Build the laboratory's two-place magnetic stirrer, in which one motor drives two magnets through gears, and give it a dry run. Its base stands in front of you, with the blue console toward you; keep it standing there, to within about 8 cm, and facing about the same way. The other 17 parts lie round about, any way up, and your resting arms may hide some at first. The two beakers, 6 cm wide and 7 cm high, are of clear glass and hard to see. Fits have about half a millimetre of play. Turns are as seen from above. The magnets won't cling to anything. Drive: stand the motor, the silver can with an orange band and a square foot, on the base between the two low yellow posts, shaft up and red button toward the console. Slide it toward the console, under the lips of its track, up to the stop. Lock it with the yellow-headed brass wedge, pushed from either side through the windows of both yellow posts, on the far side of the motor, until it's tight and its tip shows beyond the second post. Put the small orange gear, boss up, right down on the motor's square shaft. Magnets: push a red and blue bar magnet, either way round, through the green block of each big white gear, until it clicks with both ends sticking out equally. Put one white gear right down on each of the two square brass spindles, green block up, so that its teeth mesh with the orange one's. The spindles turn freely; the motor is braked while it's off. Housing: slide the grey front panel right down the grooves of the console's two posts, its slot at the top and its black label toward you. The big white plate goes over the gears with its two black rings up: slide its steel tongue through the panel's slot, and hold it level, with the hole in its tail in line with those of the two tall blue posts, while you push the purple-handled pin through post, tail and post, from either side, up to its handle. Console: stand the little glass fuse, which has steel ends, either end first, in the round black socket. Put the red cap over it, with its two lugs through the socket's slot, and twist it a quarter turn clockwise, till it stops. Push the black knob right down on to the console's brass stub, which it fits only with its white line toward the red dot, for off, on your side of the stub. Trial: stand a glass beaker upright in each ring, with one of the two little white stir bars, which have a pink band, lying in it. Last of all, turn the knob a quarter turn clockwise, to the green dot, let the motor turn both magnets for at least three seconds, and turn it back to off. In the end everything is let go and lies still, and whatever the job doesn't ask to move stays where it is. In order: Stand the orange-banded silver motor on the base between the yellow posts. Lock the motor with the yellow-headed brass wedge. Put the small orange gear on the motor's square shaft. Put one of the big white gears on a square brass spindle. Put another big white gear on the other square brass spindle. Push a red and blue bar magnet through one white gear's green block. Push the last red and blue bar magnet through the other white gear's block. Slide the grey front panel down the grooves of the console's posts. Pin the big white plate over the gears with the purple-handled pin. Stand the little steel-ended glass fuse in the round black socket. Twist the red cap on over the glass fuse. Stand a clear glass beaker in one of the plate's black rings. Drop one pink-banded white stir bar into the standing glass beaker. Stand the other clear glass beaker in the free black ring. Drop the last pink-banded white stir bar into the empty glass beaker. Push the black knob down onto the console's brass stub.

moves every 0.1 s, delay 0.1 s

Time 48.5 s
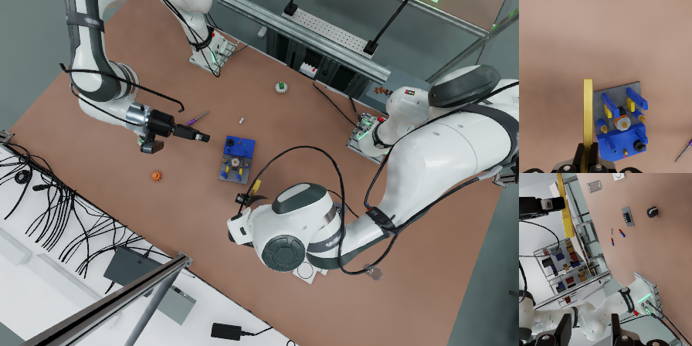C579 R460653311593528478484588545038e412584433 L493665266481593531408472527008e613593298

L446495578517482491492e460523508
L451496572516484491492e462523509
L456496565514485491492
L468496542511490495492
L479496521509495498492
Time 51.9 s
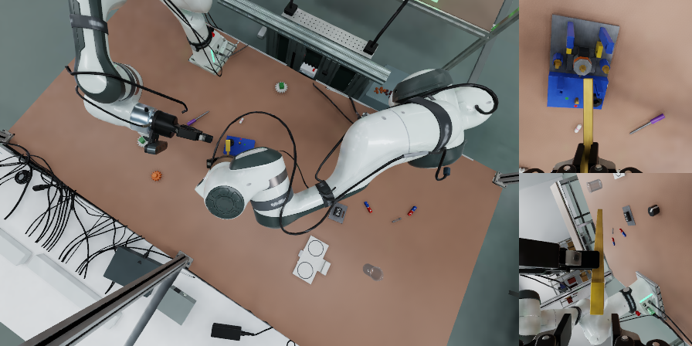C579 R463655310594527478485588546038e413584433 L473664297485588545401484498008e598602302

R523508495
R519506494
R518505494
R517505494
R517504494
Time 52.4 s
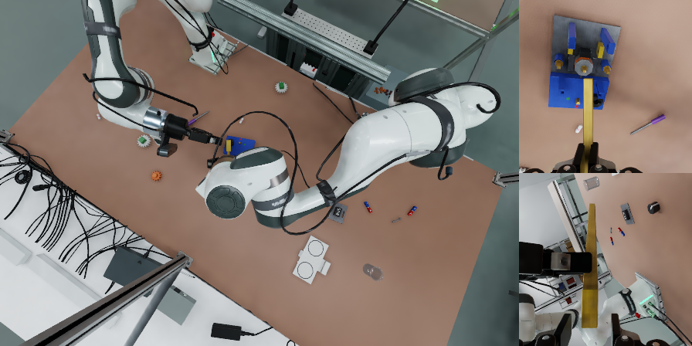C579 R471657309593528478485587547038e414585431 L474664297485588545401484498008e598601302

R513503495
R512502494
R512502494
R513503493
R514503493
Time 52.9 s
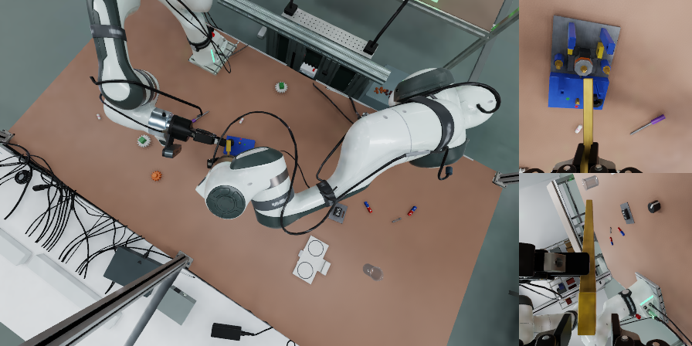C579 R474659309593528478485587547038e415586431 L474664297485588545401484498008e598601302

R512502494
R510501494
R507500494
R506499494
R505499494
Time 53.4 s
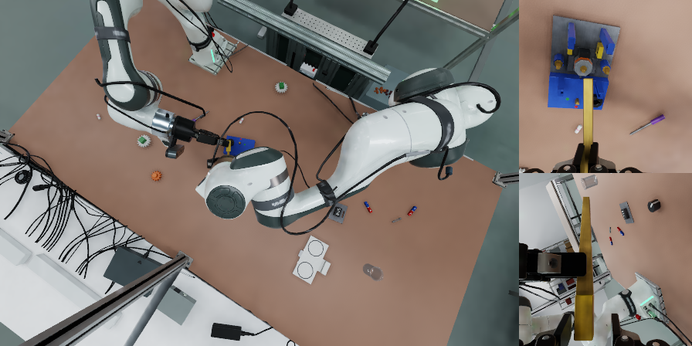C579 R476659309593528478485587547038e415586430 L474664297485588545401484498008e598601302

R506499494
R505499494
R504500495
R502500497
hold
hold
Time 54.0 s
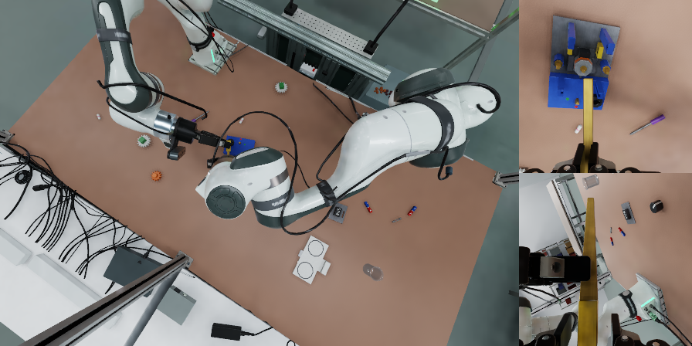C579 R477659307593528478485587547038e416586429 L474664297485588545401484498008e598601302

hold
hold
hold
R499499501500500500462
R499499501500500500462
R499499501500500500463
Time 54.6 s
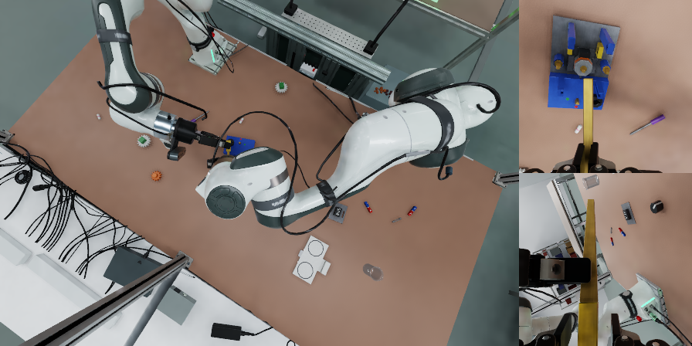C579 R477659307593528478485587547031e416587429 L474664297485588545401484498008e598601302

R499499501500500500477
R499500501500500500484
R499500501500500500484
R499500501500500500484
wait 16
L500500500500500500519
L500500500500500500519
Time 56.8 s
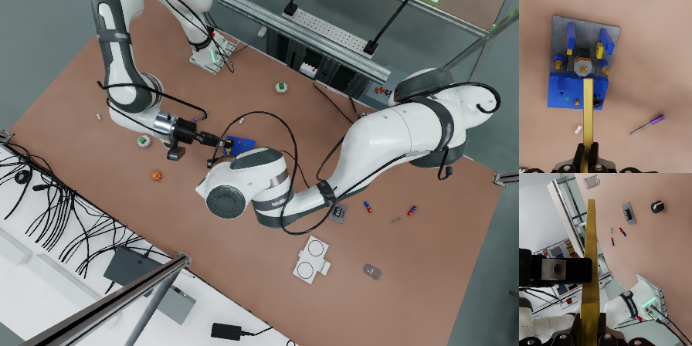C579 R477659307593528478485587547017e416587429 L474664297485588545401484498008e598601302

L500500500500500500519
L500500500500500500509
R502499502
R504498502
R504498502
R504498502
R503498501
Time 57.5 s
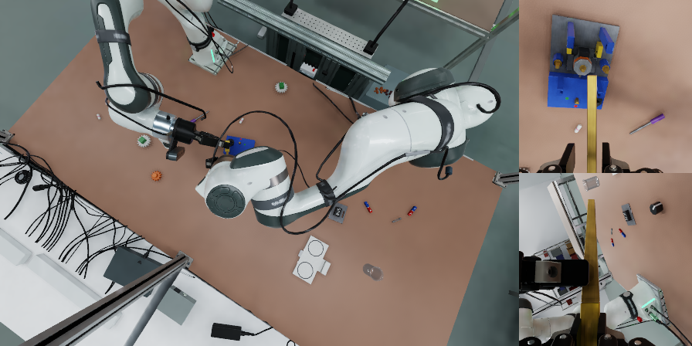C579 R476660307593528478485587547017e415587429 L473664298485588545401484498027e598601302

R502499501
hold
hold
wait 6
L502490494
L504480489
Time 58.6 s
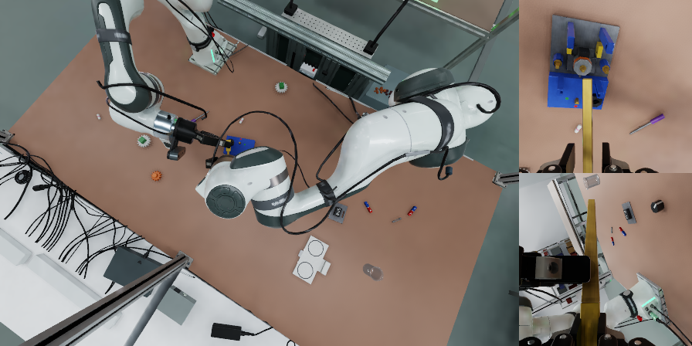C579 R477659307594528478485587546017e415586429 L473664297485588545401483498027e598601302

L511469482
L517461479499499500500
L535467478498498499500
L553474480497497499500
R493486500493499506490 L574485483497497498500
